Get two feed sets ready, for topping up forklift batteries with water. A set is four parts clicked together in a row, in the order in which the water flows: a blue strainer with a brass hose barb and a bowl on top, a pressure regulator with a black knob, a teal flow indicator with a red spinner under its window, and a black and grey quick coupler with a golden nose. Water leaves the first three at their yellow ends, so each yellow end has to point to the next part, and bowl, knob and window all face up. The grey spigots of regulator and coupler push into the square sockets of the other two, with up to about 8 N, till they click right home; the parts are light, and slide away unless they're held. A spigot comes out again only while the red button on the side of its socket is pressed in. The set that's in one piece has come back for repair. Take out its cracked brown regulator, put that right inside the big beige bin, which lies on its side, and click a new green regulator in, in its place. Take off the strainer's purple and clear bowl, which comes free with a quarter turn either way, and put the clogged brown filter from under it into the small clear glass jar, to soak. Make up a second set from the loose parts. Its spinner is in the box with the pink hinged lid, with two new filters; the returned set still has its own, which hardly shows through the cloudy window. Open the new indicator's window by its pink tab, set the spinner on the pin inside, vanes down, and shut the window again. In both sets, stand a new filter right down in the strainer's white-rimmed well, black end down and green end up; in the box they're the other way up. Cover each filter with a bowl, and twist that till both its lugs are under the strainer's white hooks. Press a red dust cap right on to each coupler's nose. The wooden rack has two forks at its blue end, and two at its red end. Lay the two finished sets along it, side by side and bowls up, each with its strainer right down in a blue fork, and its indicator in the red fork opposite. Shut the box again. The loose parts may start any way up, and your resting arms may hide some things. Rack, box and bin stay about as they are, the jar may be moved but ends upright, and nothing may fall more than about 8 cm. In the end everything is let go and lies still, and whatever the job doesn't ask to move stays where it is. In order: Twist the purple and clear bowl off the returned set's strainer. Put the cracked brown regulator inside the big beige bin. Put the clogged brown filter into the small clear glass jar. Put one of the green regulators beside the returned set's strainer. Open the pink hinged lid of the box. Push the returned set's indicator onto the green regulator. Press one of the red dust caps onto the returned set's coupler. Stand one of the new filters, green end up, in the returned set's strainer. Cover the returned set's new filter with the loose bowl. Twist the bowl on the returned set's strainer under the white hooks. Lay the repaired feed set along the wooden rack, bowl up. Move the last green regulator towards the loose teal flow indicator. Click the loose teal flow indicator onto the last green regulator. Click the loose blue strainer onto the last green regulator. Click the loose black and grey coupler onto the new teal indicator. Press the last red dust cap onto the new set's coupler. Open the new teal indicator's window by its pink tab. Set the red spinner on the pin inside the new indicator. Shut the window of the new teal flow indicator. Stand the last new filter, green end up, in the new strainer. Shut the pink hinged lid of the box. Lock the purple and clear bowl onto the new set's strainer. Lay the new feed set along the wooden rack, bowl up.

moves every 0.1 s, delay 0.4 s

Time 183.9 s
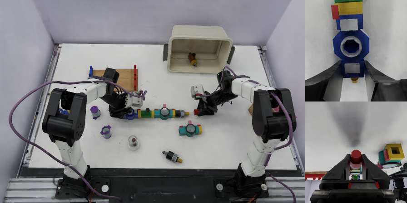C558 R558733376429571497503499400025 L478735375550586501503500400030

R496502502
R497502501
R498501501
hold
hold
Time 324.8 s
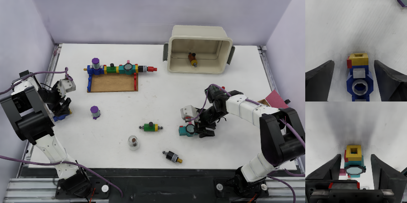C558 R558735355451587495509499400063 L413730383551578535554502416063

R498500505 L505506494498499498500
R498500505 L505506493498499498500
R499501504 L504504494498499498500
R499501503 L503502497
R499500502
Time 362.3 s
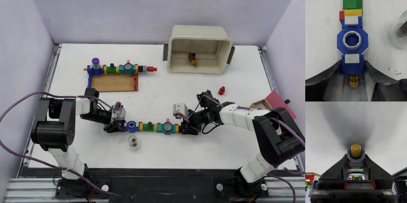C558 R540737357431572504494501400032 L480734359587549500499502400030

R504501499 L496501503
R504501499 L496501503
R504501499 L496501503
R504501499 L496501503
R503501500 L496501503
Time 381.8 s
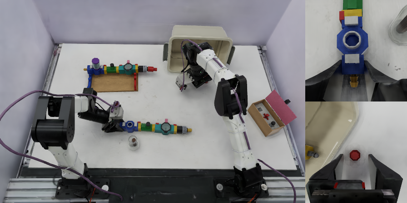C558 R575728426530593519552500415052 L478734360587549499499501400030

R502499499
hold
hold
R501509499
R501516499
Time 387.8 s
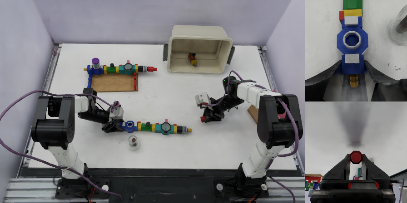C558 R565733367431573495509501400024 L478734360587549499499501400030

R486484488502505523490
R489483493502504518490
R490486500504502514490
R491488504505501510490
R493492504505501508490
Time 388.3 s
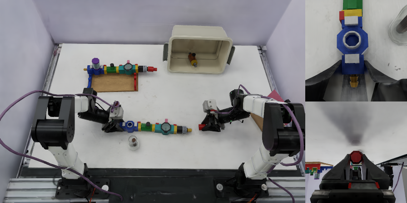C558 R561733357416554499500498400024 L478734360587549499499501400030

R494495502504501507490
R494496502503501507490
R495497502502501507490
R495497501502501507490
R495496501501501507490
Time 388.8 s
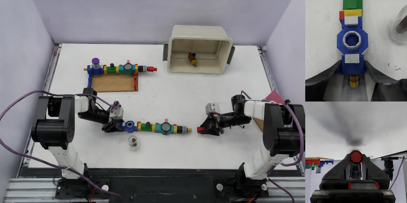C558 R560734355412547501498498400024 L478734359587549499499501400030

R495494501501501506490
R495492503501501506490
R495491502500501506490
R495491501500501506490
R495491501500501506490
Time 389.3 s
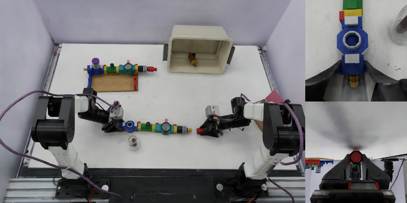C558 R560736355411546502498500400025 L478734359587549499499501400030

R496492501500501506490
R497494501500501504490
R498496501
R499498500
hold
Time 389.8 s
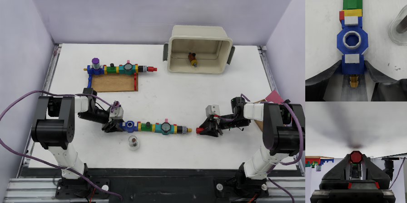C558 R559735355410543502497500400025 L478734359587549499499501400030

hold
hold
R498502502
R495504503
R494505504502499499490
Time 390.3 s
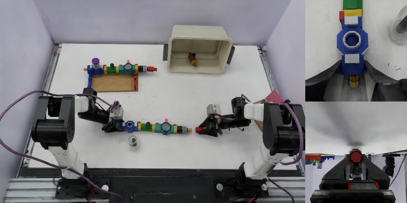C558 R558734355409540503496499400025 L478734359587549499499501400030

R492506504
R492507503
R492509503
R493508502
R495507502
R497507501
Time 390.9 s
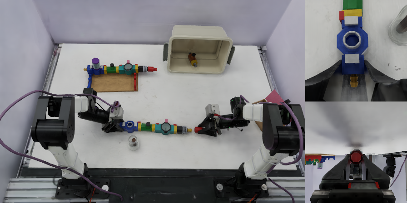C558 R557734356409540504496500400025 L478734359587549499499501400030

R499506500
R499507499
R499507499
R499506499
R500504499
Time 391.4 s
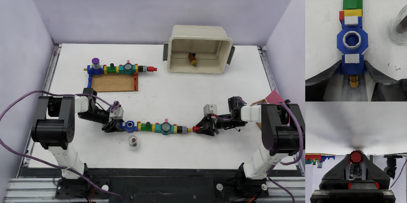C558 R555735357408540504496502400025 L478734359587549499499501400030

hold
hold
hold
hold
hold
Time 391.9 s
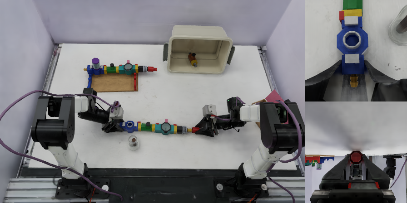C558 R555736356408540503497500400025 L478734359587549499499501400030

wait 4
R499500500
R497500500
R495500500501500500490
R494500500
R492500500
R490500500
R486500500
R483500499
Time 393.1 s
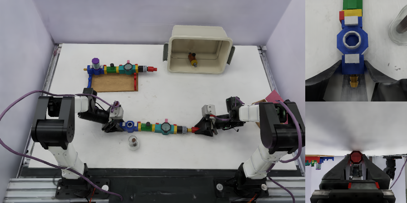C558 R554736357408540503497501400025 L478734359587549499499501400030

R481500498 L505500499
R480500497 L511500499
R479500496500497501490 L516500498
R476500495501496502490 L520500498500502498490
R477499494501495502490 L521500497500503497490
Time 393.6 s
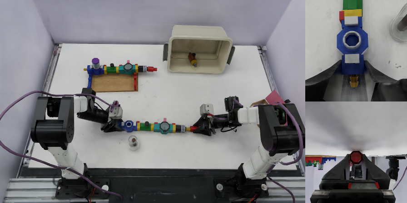C558 R552736358409541506494501400025 L477734360587550501500501400030

R478499492501494503490 L521500497500504497490
R479500490501493503490 L522500495500505496490
R480499489501492504490 L523499495500506495490
R480499488501492504490 L523499494500506495490
R483499488501491504490 L520499494500506494490
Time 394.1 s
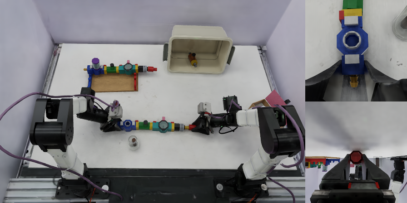C558 R551737360410543510489500401025 L476734361585553503503501400030

R486500488501491504490 L517500494499506494490
R489500487501491504490 L514499494499506494490
R489500487501491504490 L514499494499506494490
R490500487500492504490 L513499494499506494490
R491500487499493504490 L512499495499505494490
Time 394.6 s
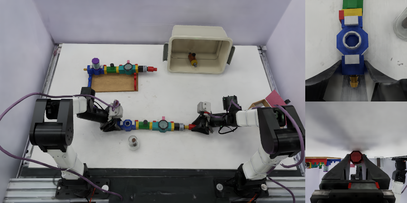C558 R551737360411543511488500401025 L476734361584554504504501400030

R491500487497494504490 L512499495499505494490
R492500487497494504490 L511499495498504494490
R492500487496494504490 L511500495498504494490
R492500488496495504490 L511500494498504494490
R492500488496495504490 L511500494498503494490
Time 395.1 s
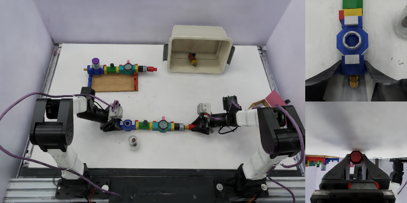C558 R551737360410543510491504400025 L476734361584554503502502400030

R492500488496495504490 L511500494497503495490
R492500488496495504490 L511500494497503495490
R492500488496496504490 L511500494497503495490
R492500488495496504490 L511500494497503495490
R492500488495496504490 L511500494497503495490
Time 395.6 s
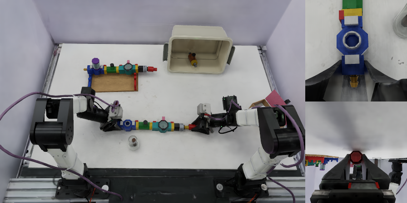C558 R551737360410543509492505400025 L476734361584553503501503400030

R499500487495496504490 L511500495497503494490
R505500487495496504490 L511500495497503495490
R506500488496496504490 L511500494497503495490
R509500488495497504490 L511500495497503495490
R510500488495498503490 L508500496498502496490
R510500489495498502490 L505500497498501497490
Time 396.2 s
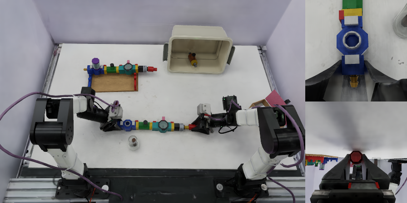C558 R551737360410543508494506400025 L476734361585553502501503400030

R508501490495499502490 L502500498
R506502491495499502490
R506503492496500502490 L498500500
R505505493496500502490 L497500501
R505506493496500501490 L497500501
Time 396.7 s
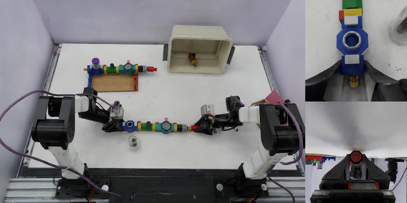C558 R554737358409542505497505400025 L479734359587549499498501400030

R504508493495500500490 L497500501
R504509493495501499490 L498500500
R504509493495501499490 L498500500
R504509493495501498490 L498500500
R504509493495501498490 L498500500
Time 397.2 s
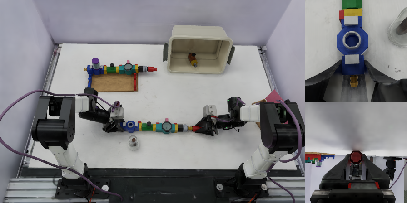C558 R555736358408539504498505400025 L479734359587548498498501400030

R504509493496501498490
R504509494496501498490
R504509493495501498490
R504509493496501498490
R504509493496501497490
R504509493496500497490
R505500496496500497490
R506492500495501497490
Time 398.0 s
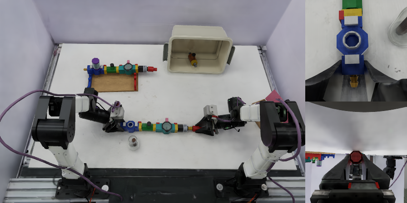C558 R555736358408538504497505400025 L479734359587548498498501400030

R508488499495501497490
R508484500496501498490
R504487501
R500490502501500501490
R497492503503500502490
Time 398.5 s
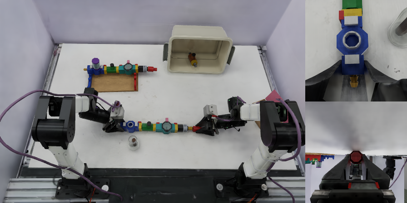C558 R556736357409541503497501400025 L479734359587548498498500400030

R496494504504500502490
R495497505504500503490
R495497504503500503490
R495496504503500503490
R495495503502500503490
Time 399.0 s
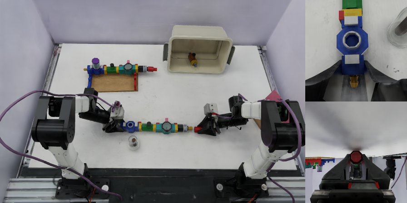C558 R557736357410543502497498400025 L479734359587549499498500400030

R496495501
R496495501
R496495501
R496495501
R497495500
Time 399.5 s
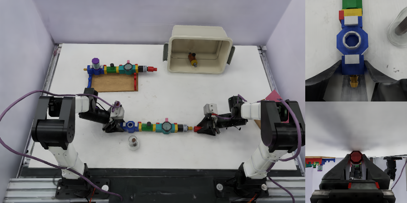C558 R557737358409542503497500400025 L479734359587549499498500400030

R498496500
R498496500
R498496500
R499496500
R499496500
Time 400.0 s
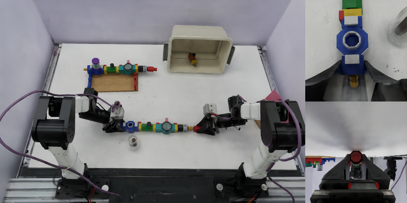C558 R556737358409542503497500400025 L479734359587549499498500400030

R499497501
R500498501
hold
hold
hold
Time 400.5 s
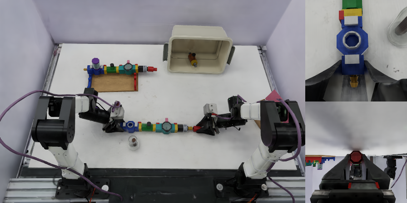C558 R556736358409540503497500400025 L479734359587549499498500400030

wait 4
L500500500
R498499502
R496499502
R495499502
R494499501
R491501500
R489501499
R487502499
R487502500
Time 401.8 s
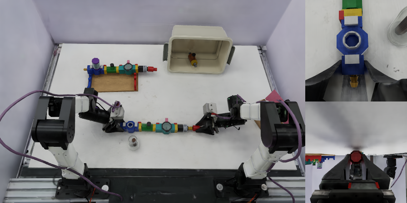C558 R555735358408540503497501400025 L479734359587549499498500400030

R488503502 L504500500
R487502502 L508500500501500499490
R485500502 L512500500
R486499502 L515500500
R490499503 L514500500
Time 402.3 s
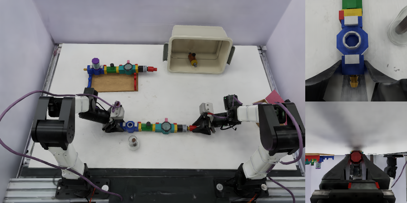C558 R551735358408540503497500400025 L479734359587550499498501400030

R490498502 L514500500499502497490
R490498501503498501490 L514500499500502496490
R490498499503497502490 L514500499500503496490
R490498498503497502490 L514499500500503496490
R493498498503497502490 L511499499500503496490
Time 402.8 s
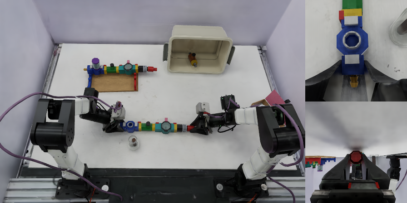C558 R549736358409542505494498400025 L479734359585552501501501400030

R496498498503497502490 L508500499500503496490
R498499498503497502490 L505500499500503496490
R499499498502497502490 L504500499499503496490
R500499497502497502490 L503499499499502496490
R501499497501498502490 L502499500499502496490
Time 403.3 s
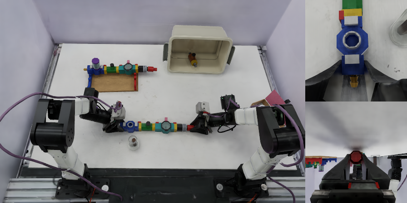C558 R549736359410542506493499400025 L479734359585552501501501400030

R502499498 L502499500498502496490
R502499498 L502500499498502496490
R501499499 L503500499497501496490
L503500500497500496490
L503500500497500496490
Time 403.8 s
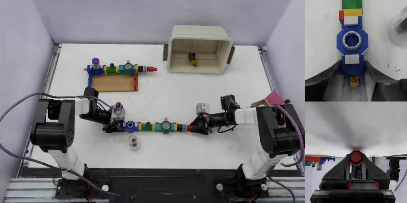C558 R549736358409542504496501400025 L479734359585552500498503400030

L503500500497500496490
L503500499497500496490
L503500499498500497490
L503500499
hold
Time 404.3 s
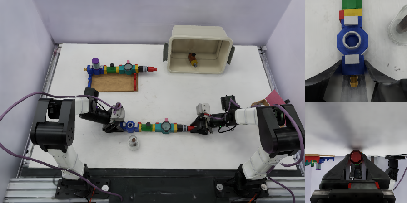C558 R549735358409541504496501400025 L479734359586552500498503400030

hold
hold
hold
R499500500499499500522
R500500500499499500522
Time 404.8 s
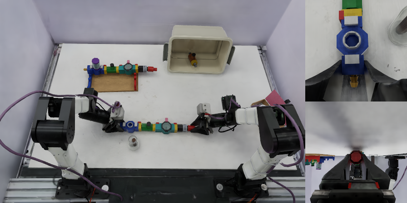C558 R549735358409541504496501400025 L479734359587549499498501400030

R500500499500499500520
R501503497
R502506496
R503506496498501498500
R503506496498501498500
R502491496496502497500
R501475498495502497500
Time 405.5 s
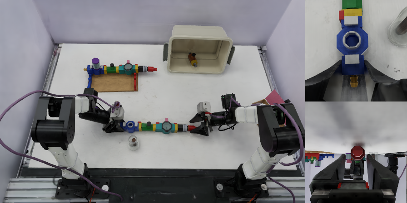C558 R549734359408539503498503400045 L479734359587549499498501400030

R500470501490504493500
R499469506486506490500
R497478504480508487500
R496487498474509486500
R496490497473511484500
R496490500473512484500
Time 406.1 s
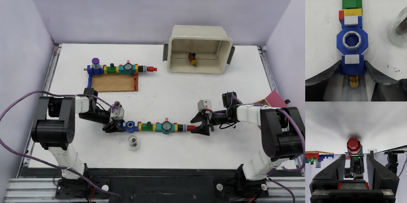C558 R549729358409541502496497400045 L479734359587549499498501400030

R495493501473513483500
R495495500473514482500
R494496500474515481500
R493494501475515481500
R493494503477516480500
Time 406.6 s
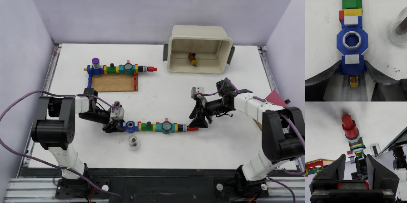C558 R545721360416554497486471405045 L479734359587549499499501400030

R493495504478517480500
R492496503479517479500
R492497503480518479500
R491497504481518478500
R491498504482519477500
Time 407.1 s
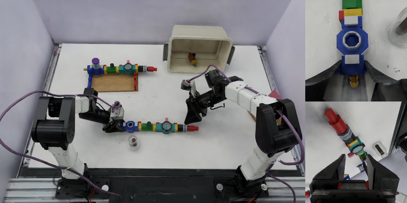C558 R541718360427568490466452419045 L479734359587549499499501400030

R491498504484520477500
R491498504485520476500
R491499504487520476500
R491499505487521476500
R491501505489521475500
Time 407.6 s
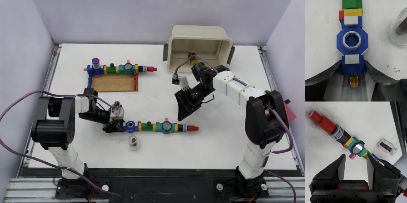C558 R535716362442580485442446439045 L479734359587549499499501400030

R492501504490522474500
R492502504492522474500
R492503503493522473500
R493504503495523473500
R495506503496523472500
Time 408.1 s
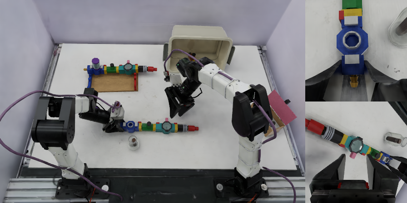C558 R529716364457588482422453458045 L479734359587549499499501400030

R497508503498523472500
R498509504500523472500
R502510503501518477500
R505510502501513482500
R507509501501509486500
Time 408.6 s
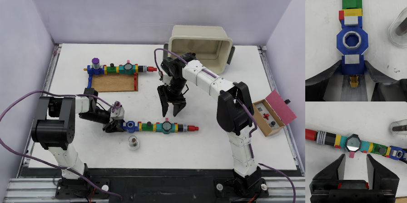C558 R522718365480596481404476483045 L479734359587549499498501400030

R506508504502507489500
R504508504502505490500
R503508504502504491500
R502506503503503492500
R503503503503502493500
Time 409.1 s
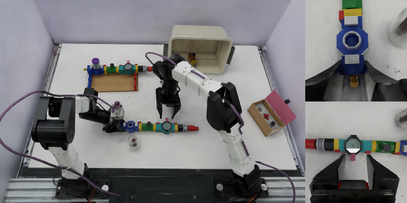C558 R521722365493598479400492497045 L479734359587549499498501400030

R503500503504502494500
R503500503504501495500
R503500503504501495500
R503500503503501495500
R503500503503501496500
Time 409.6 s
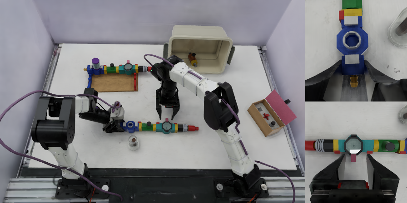C558 R521725365496598478400496500045 L479734359587549499498501400030

R502499502502500497500
R502500501
hold
hold
hold
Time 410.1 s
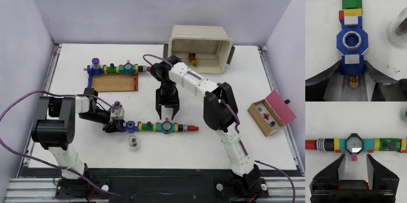C558 R521725366499598481400500501045 L479734359587549499498501400030

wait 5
R500505501500500500495
R500509501500500500495
R500512502
R500512502
R500514502
